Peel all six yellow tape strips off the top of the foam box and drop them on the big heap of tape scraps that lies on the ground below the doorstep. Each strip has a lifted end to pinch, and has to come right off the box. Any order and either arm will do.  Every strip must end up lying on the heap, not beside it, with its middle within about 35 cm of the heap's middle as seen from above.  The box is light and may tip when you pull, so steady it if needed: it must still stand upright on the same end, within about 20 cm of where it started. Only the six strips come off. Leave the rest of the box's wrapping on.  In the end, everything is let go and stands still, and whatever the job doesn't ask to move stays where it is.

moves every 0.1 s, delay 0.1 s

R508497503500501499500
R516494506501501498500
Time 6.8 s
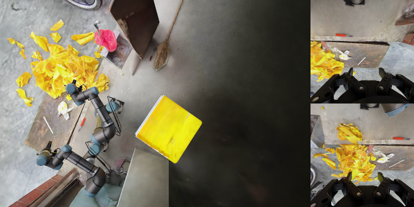C587 R298874305456588516465500406087 L245875158456589513468498405088

R535486513502502495495
R550479520503504493495
R571471527504505491489
R586465533505506489489
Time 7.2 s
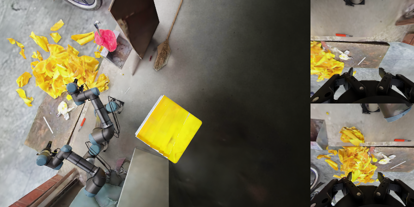C587 R305871308459589518463502407085 L245875158456589513468498405088

R598461536505507487488
R605458538506508486489
R608457539506508485489
R610456539506508485490
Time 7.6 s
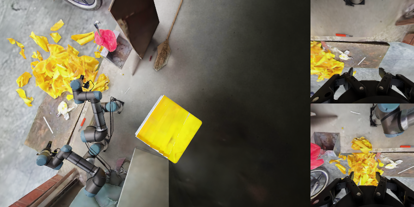C587 R327863318470592524459510409074 L245875158456589513468498405088

R611456539505508485489
R611456539505508485490
R612455536505508485488
R613455534505508485489
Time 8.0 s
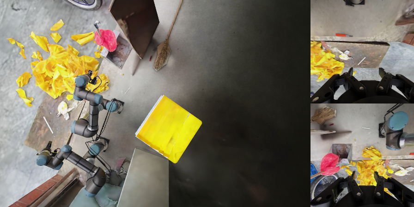C587 R353852328483594531455520413064 L245875158456589513468498405088

R615453527504508484487
R616453521504508484488
R617451509502507483488
R617451499502507483489
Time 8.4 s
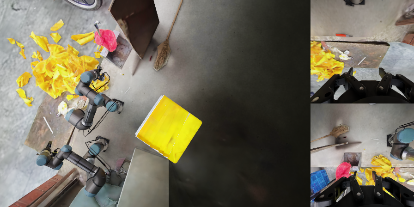C587 R380841336497594535452530417053 L245875158456589513468498405088

R616450486500506482493
R614450476499506482495
R610450462498505482500
R606451452496505482500
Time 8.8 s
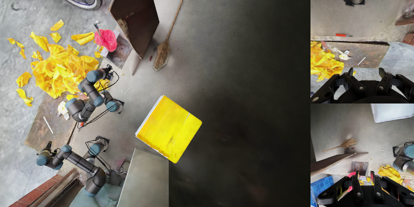C587 R408829334513592536453538420044 L245875158456589513468498405088

R601452441495504483500
R596453433494504483500
R590455424493504484500
R585457417493504484500
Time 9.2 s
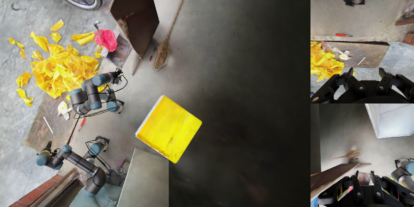C587 R430819324526591533455541421043 L245875158456589513468498405088

R577460409492504484500
R571462402492504484500
R562466395491505485500
R554470390491506485500
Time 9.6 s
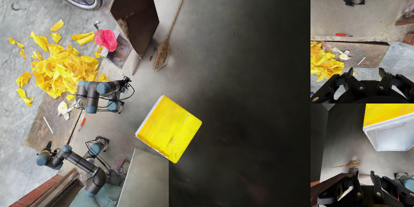C587 R453808302540588526459543419043 L245875158456589513468498405088

R542476384491508486500
R532480380491509487500
R518487377491510488500
R507491375491510489500
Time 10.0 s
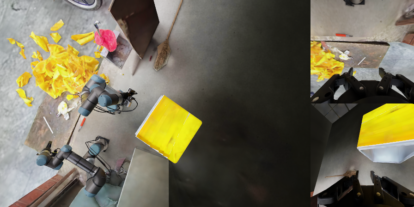C587 R465801275551584517459542419043 L245875158456589513468498405088

R494497375492511490500
R484502375492512491500
R475506377492512492500
R468510380493513493500
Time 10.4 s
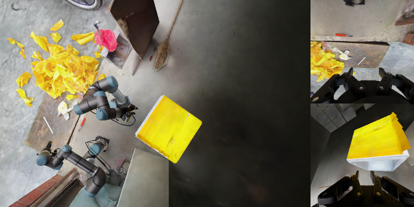C587 R466800248558581508456540420043 L245875158456589513468498405088

R467511391494512494500
R467511401494511495500
R473509422496508496500
R478508439497506497500
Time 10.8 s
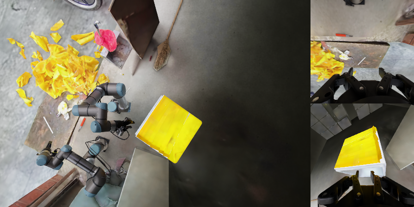C587 R458803218563577497450538422043 L245875158456589513468498405088

R485505460498504498500
R491503476499503499500
R495502487
R498501493
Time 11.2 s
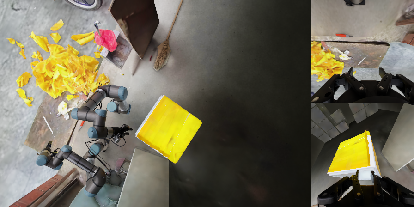C587 R454804207565576492447537424043 L245875158456589513468498405088

R499500496
R500500498
hold
hold
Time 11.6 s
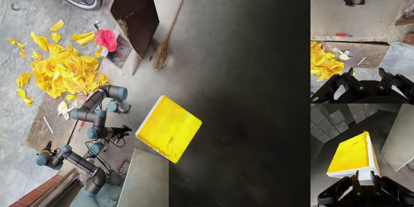C587 R454804206565576492447537424043 L245875158456589513468498405088

hold
R504503497
R509506494
R520513488
R530519483
R538526480
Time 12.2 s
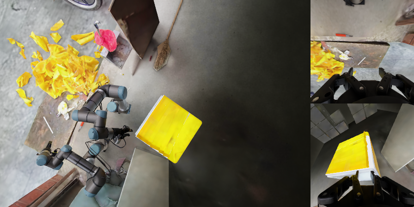C587 R456806204565576492446537424043 L245875158456589513468498405088

R543531479
R544535481
R544537484
R539535488
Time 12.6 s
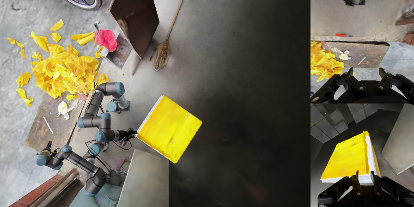C587 R465813199565576492446537424043 L245875158456589513468498405088

R533532492
R523523496500500500460
R515515498500500500460
R508508499500500500460
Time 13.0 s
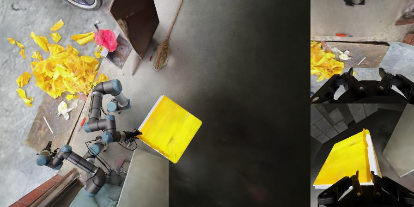C587 R474820196565576492447538424043 L245875158456589513468498405088

R504504500
R501502500500500500469
R500501500500500500484
R500500500500500500495
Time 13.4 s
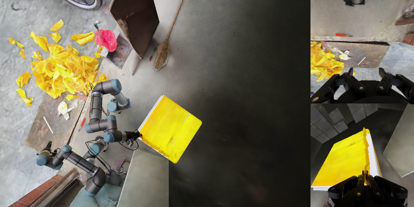C587 R475822196565576492447538424005 L245875158456589513468498405088

R500500500499500500495
R500500500499500500495
hold
hold
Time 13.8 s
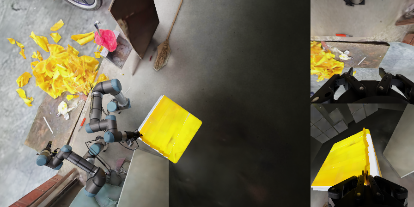C587 R475822196565576492447537424005 L245875158456589513468498405088

hold
hold
R504496508499499499495
R508491514498498498495
R518481529496496497495
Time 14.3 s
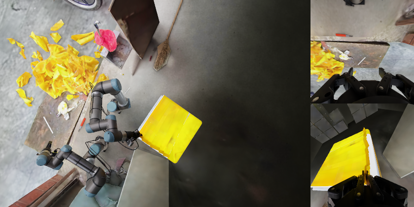C587 R475822197565576491447537424005 L245875158456589513468498405088

R527473542493494495495
R535464556491492493495
R540458565489491492495
R543455571488490491495
